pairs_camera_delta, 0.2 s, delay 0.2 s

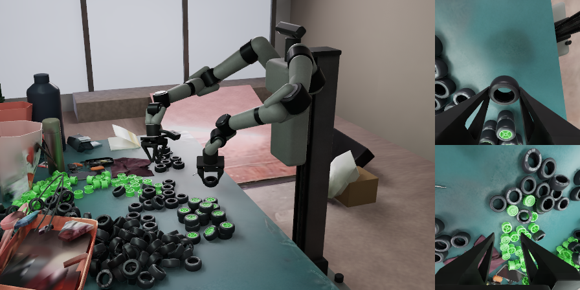R -242 52 1932, 6 99 12, -41 13 -90, 49. L -25 134 1861, 0 85 53, 100 0 0, 49. Camera 827, 0 -94 -34

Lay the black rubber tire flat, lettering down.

R: position x=-21 y=+25 z=+5 rotation rx=+10.5 ry=+0.2 rz=+2.4 grip=+1 | L: position x=-2 y=+20 z=+7 rotation rx=-9.7 ry=+3.6 rz=+1.9 grip=-6
